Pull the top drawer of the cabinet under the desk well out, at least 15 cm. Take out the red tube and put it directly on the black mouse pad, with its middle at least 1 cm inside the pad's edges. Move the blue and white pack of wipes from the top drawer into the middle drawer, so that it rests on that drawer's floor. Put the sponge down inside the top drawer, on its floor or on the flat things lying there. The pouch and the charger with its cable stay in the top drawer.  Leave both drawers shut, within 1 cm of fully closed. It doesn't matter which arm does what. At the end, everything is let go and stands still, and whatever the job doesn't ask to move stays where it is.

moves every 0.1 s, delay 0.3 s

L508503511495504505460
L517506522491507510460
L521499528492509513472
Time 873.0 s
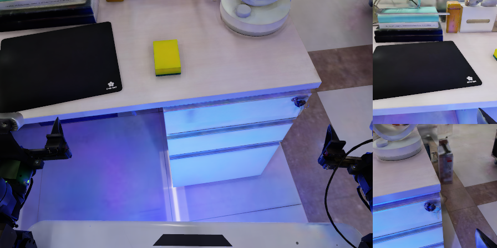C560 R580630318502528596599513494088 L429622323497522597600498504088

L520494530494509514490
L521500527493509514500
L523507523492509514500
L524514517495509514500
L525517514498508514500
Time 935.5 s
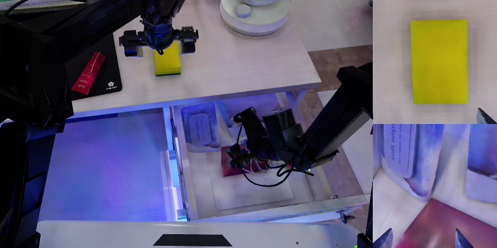C560 R534681334446575539577526558053 L487637378497594533600500508087

R495497504503495508500
R496498504503496508500
R496497505504495509500
R496497507504495509500
R496497506504495509500
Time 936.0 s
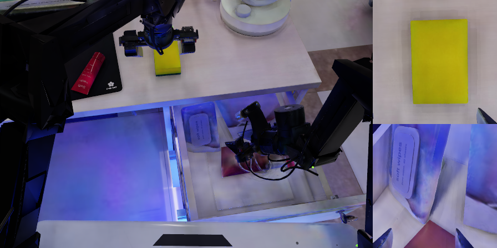C560 R533681339435565539570531564053 L487637378497594533600500508087

R496497502502496506500
R496497499501497504500
R496498498501497502500
R497499498500498502500
R497499497
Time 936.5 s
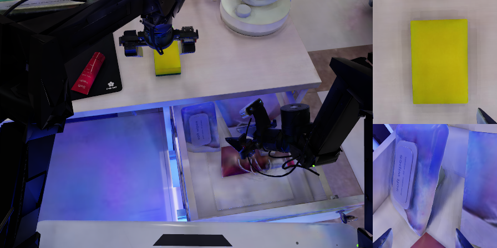C560 R533681342428557540565535568053 L487637378497594533600500508087

R497499497
R498499498
hold
hold
hold
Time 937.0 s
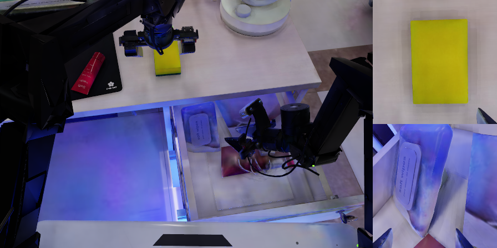C560 R532681342427556539563535569053 L487637378497594533600500508087

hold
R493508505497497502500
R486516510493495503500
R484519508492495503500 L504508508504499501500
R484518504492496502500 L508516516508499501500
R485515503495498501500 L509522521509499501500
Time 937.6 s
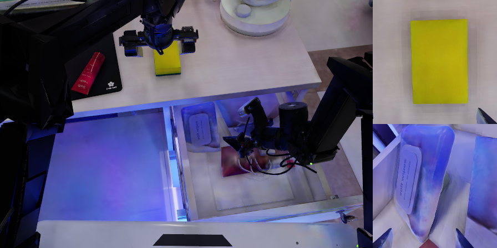C560 R529683345424555535560538570053 L487637378497594533600500508087

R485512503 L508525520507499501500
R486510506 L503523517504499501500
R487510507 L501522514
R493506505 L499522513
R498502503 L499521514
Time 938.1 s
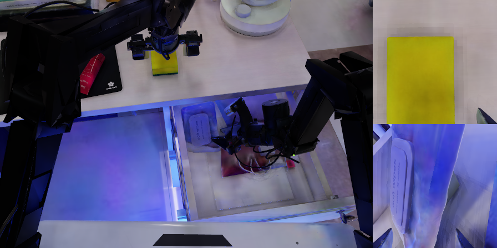C560 R522690347421555528556544570053 L489646385496591542600500510087

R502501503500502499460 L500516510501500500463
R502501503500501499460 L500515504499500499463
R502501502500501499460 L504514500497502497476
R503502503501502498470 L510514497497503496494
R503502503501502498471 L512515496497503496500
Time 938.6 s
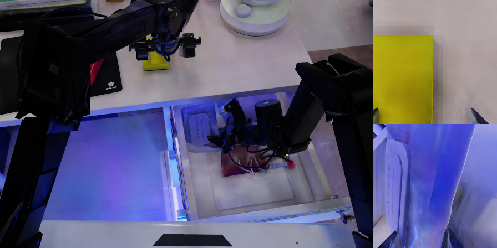C560 R519691347421554527555546570030 L486649390491589545599504513057

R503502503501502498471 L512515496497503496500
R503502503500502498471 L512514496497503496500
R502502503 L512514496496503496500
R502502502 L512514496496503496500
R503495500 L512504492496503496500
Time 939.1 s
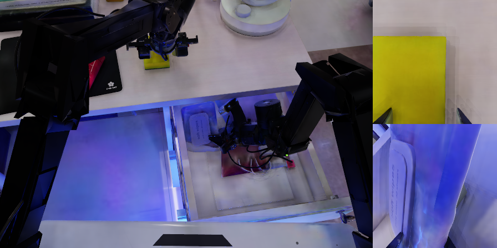C560 R519691347421554527555546570029 L486649390490588546599504513052

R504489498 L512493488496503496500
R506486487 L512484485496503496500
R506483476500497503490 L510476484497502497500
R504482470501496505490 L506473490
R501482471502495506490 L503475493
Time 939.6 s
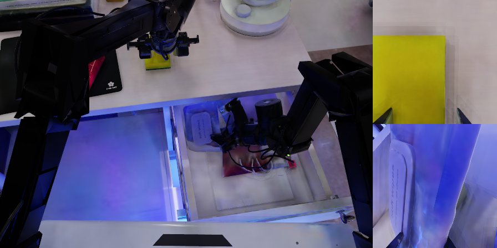C560 R522690346425559531561542567029 L488647388494590543599502511052

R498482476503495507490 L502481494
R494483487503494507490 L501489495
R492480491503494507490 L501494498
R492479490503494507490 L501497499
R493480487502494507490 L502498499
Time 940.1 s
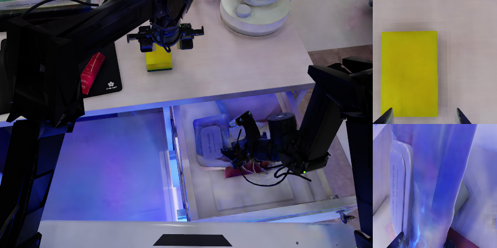C560 R528688334427561531563542565028 L489638385495591542599501510051

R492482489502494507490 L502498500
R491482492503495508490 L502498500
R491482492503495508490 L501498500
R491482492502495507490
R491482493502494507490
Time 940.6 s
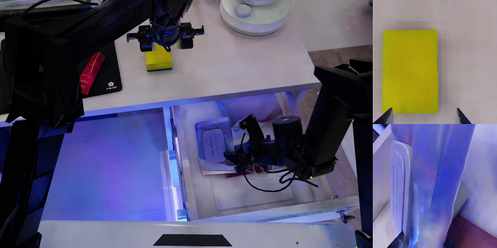C560 R529685330427561531563542566027 L490637384495591542599501510051

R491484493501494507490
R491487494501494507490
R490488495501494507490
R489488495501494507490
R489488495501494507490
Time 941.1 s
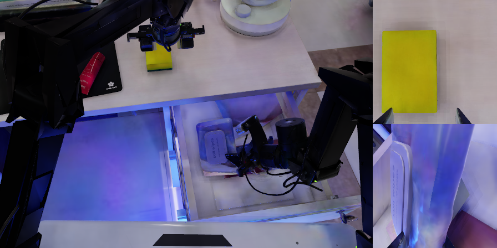C560 R530683329427561532563541566027 L490637384495591542599500510051

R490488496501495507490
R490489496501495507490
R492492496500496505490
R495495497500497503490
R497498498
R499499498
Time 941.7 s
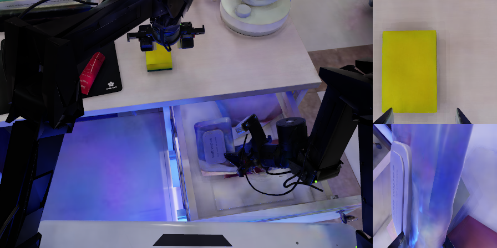C560 R528681328424557531560543568027 L490637384495591542599500510051

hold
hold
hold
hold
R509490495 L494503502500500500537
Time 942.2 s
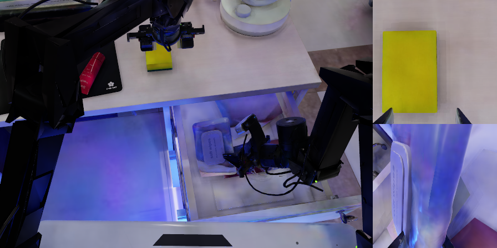C560 R527680328422556529557544569027 L490637384495591542599501510051

R519480489 L488506504500500500537
R517483490 L489506505500500500524
R518484494 L490507506500500500506
R522480495 L492509506
R521481497 L493509505
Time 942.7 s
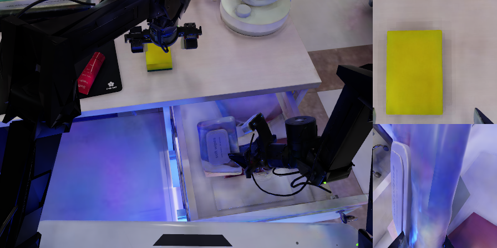C560 R531675326422555530557544569026 L487638385494591542599501511084

R521482498498500500490 L496511507
R523480499 L499514507
R521479502 L501517506
R521480502498499499490 L500520507
R522478501 L500521508
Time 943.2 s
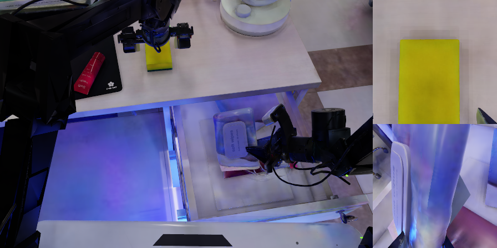C560 R541664326422555531558543569026 L483641387494590543599501512087

R521479500498500501490 L500520508
R522482501 L500519509
R525483503497499501490 L500519510
R523483504 L501518509
R525486504498498502490 L501512505500501499461
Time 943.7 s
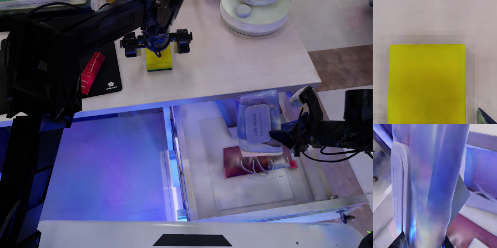C560 R553652330424555534560542568026 L483649391494590542599501512087

R528489504498498503490 L501506503500501499461
R526491504498498503490 L501505501499501499475
R525492504497498503490 L501504500499501499492
R527491505497498503490 L501504500499501499491
R525491504498498503490 L501505500499501499491
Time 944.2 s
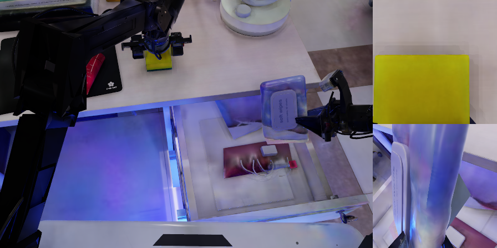C560 R568646336425556535562541568026 L483652393494590543599501512058

R511494499498498504490 L501493497
R499497495497499504490 L501482493
R495497495497499505490 L500483494
R495497496498500504490 L502479495
R495497496498500504490 L503480494
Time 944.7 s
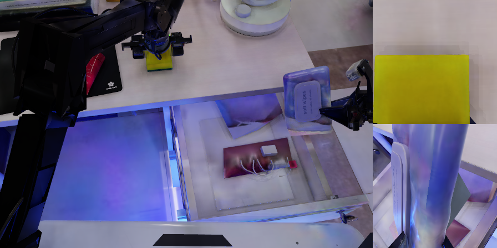C560 R579644339425557533561540568026 L483652392495591542599501511058

R496497496498500504490 L502479493
R497497497498500504490 L502484496
R498498499 L501486497
L501488497
L501486497
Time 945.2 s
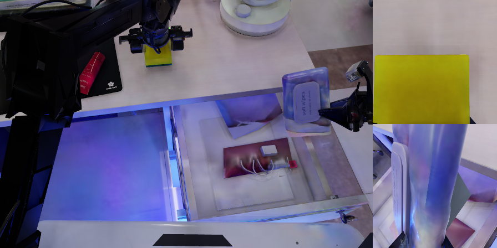C560 R578643338423556532560543568025 L483644390495591542599500510058

L501486497
L501487497
L501487497
L501488497
L500490498
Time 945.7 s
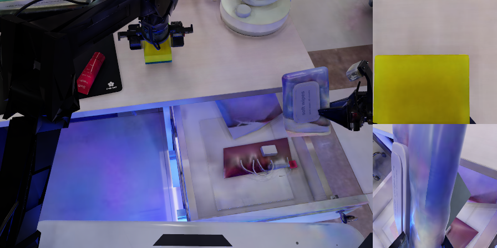C560 R577643338422555532559544568025 L483641389495591541599500510058

L500493499
L500494500
L500495500
L500495500
L500496500
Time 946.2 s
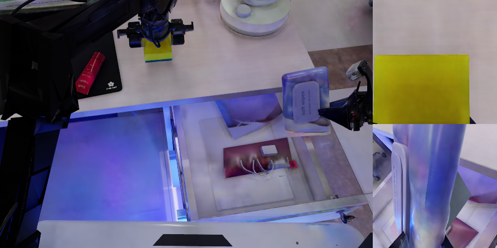C560 R577643338422555532559544568025 L484638388496591541599500510058

L500498500
hold
hold
hold
L504501486500498500490
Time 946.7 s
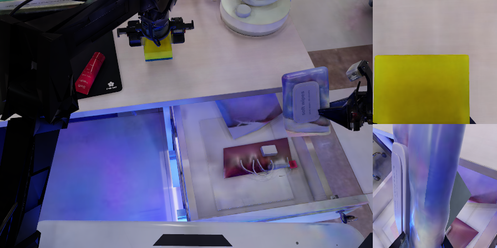C560 R577643338422555532559544568025 L484637388495591542599500511058

L508503471500496500490
L513504464500495500490
L510503478500496499490
L507504479500496499490
L506506472500495500490
L511506465500495500490
L509504476500496499490
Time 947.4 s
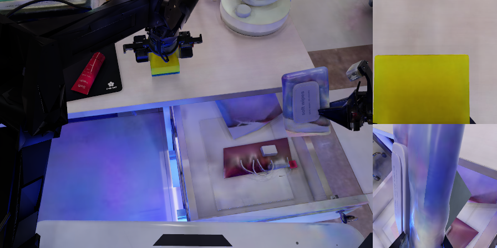C560 R577643338422555532559544568025 L487638375493591541599501516058

L506504478500495499490
L506506473500494500490
L511507464500495500490
L508505475500496500490
L505504477500495500490
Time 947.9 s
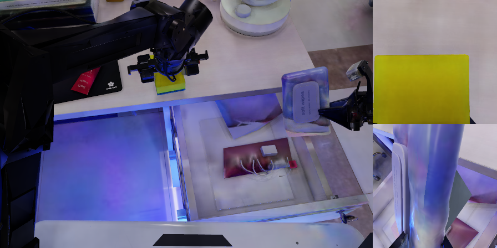C560 R577643338422555532559544568025 L492639362490591540597501523058

L504506472500494501490
L509508463499495501490
L506506474499496501490
L504508476499495501490
L505511472499494501490
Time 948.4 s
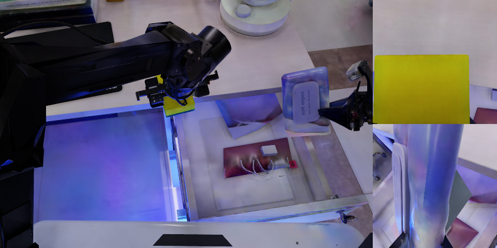C560 R577643338422555532559544568025 L497641347488591540596500528058

L510514464498494501490
L506510476499496501490
L506516482500495501490
L509524482500494502490
L514531476499494502490
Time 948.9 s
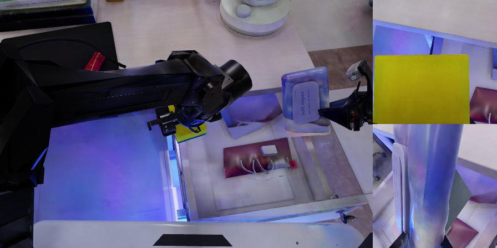C560 R577643338422555532559544568025 L502643335487591539594500533058

L508523483498495501490
L507524489499495501490
L511530490499494501490
L515538487498494502490
L510526491499496501490
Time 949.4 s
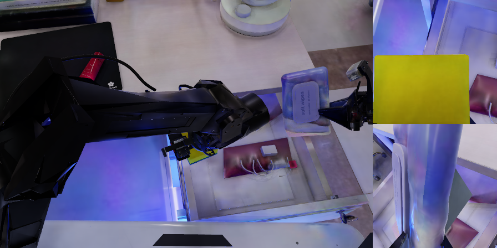C560 R577643338422555532559544568024 L507651327484591538592500540058

L509526492499496501490
L512530491499495501490
L514538487498495501490
L507527490498496501490
L507527491498496501490
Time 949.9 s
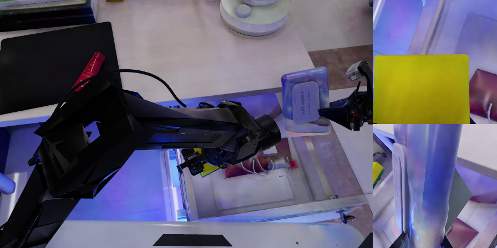C560 R577643338422555532559544568024 L514663324481591536588500547058

L508532491499496501490
L506535489498497502490
L504531491498499502490
L503526494
L501525495
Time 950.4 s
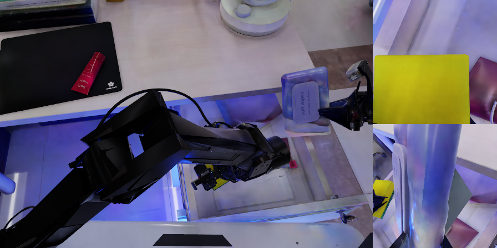C560 R577643338422555532559544568024 L520678320479591535585500552058

L498518495
L497515495
L498515496
L498516495
L497515495
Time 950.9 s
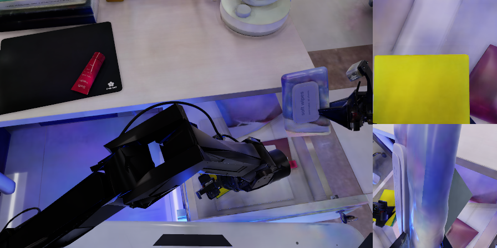C560 R577643338422555532559544568024 L522686319479591535585499552058

L497513496
L497514496
L496514495
L496512495
L496509496498499502530
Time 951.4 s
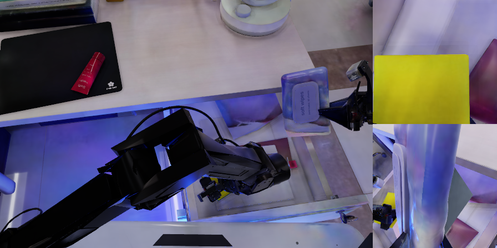C560 R577643338422555532559544568024 L523690318479591535585499552058

L495507496498499502530
L494506496498500502520
L493507496498500502500
L494506496498500502500
L496505497
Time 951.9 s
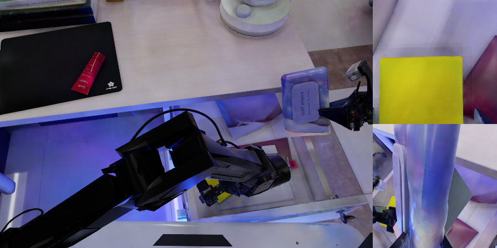C560 R577643338422555532559544568024 L524691318480591535585499553084

L497503498
L497502499
L498501499
hold
hold
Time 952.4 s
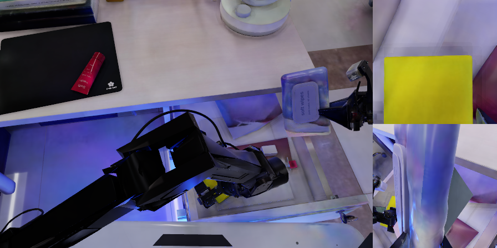C560 R577643338422555532559544568024 L522693317478592534585501553086

hold
L502479502
L504458504
L499450497499507499479
L491455489497514497479
L480470482495518498469
L480476481495520497479
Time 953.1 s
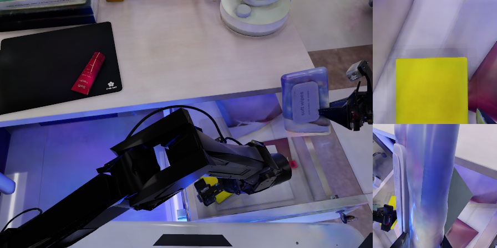C560 R577643338422555532559544568024 L522684317478592533585502552082

L491486490497513497489
L489494492497513496500
L478500490496516496500
L478508492497515497500
L489516497499512496500
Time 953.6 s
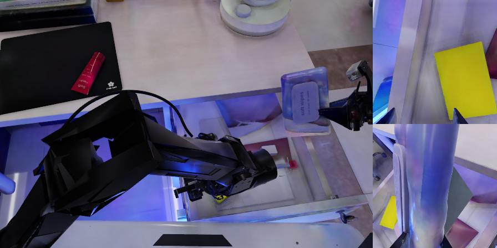C560 R577643338422555532559544568024 L512673308488595530596503529047

L499525499500507496500
L505529501500503497500
L506519502501501498463
L504507502501500498463
L504499503501500498477
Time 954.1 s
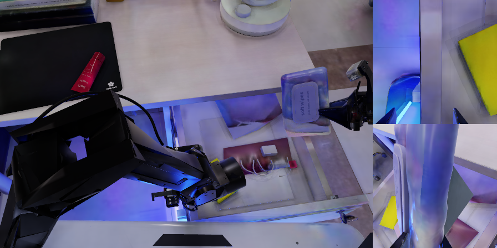C560 R577643338422555532559544568024 L503680304494596527599503514047

L501499502501500500492
L500499502501500500492
L500499502501500500492
L498499517
L496499531
L495499538
L494499544504501501490
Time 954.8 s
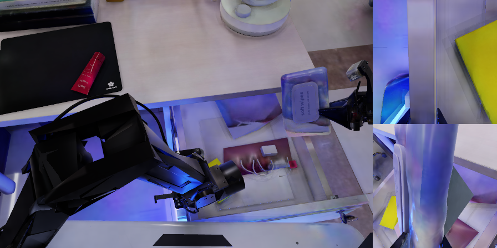C560 R577643338422554532559544568024 L505684305495596526599501514018

L494499544504500501490
L494499541504500501490
L494499541504501500490
L494500543503500500490
L495500540503500500490
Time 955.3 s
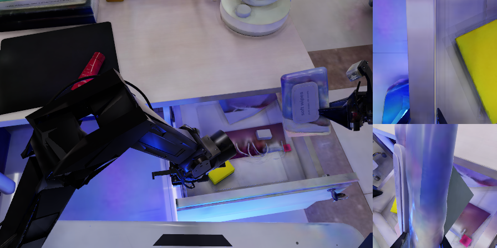C560 R577643338422554532559544568023 L502684321496597524599501514019

L497500527503500500521
L499500511503500501521
L501500503502501501515
L503499501
L503500501
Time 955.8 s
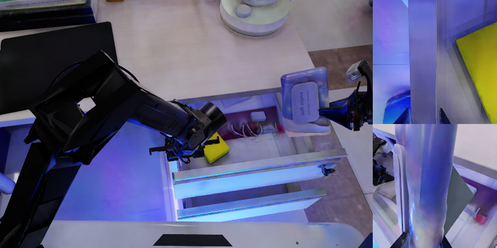C560 R577643338422554532559544568023 L500684333495596526599501515036

L502500501
L502499501
L503476496
L503454490
L505440483
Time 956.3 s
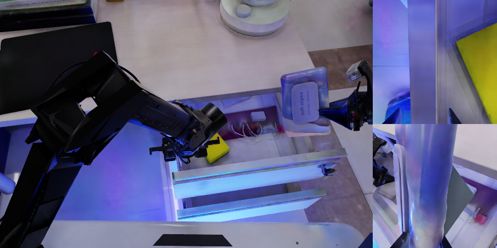C560 R577643338422554532559544568023 L500684334495596527599501514038

L504443478
L505462470498500500500
L506477466
L507486464497500501500
L504491476
